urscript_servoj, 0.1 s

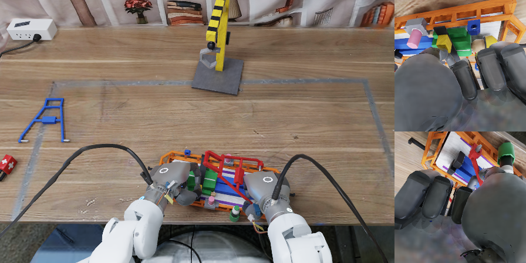R joints -84 -31 -36 -144 -97 -40 53, 325 -89 72, 4 11 -99, -97 24 -1, 2, tips -29 -163 221, -27 -173 223, -10 -145 132, 11 -149 125, 27 -153 115. L joints 54 54 58 -145 35 63 -6, 369 22 71, 7 -50 -86, 97 24 -6, 0, tips -20 161 226, -23 166 227, -4 146 139, 19 148 135, 33 153 123. Camera 38 34 879, 52 -1 -86, -2 -100 0
servoj([-1.4731, -0.5407, -0.6215, -2.5171, -1.6921, -0.6913, 0.9221]) # right
rq_move(249) # right
set_thumb([-0.029, -0.163, 0.221]) # right
set_index([-0.027, -0.173, 0.223]) # right
set_middle([-0.010, -0.145, 0.132]) # right
set_ring([0.011, -0.149, 0.125]) # right
set_little([0.027, -0.153, 0.115]) # right
servoj([0.9494, 0.9391, 1.0202, -2.5359, 0.6098, 1.1044, -0.1065]) # left
rq_move(255) # left
set_thumb([-0.020, 0.161, 0.226]) # left
set_index([-0.023, 0.166, 0.227]) # left
set_middle([-0.004, 0.146, 0.139]) # left
set_ring([0.019, 0.148, 0.135]) # left
set_little([0.033, 0.153, 0.123]) # left

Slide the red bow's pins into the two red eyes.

servoj([-1.4903, -0.5996, -0.5872, -2.5414, -1.6165, -0.6698, 0.8761]) # right
rq_move(255) # right
set_thumb([-0.029, -0.162, 0.221]) # right
set_index([-0.027, -0.172, 0.223]) # right
servoj([0.9727, 0.9055, 1.0502, -2.5500, 0.6397, 1.1731, -0.0917]) # left
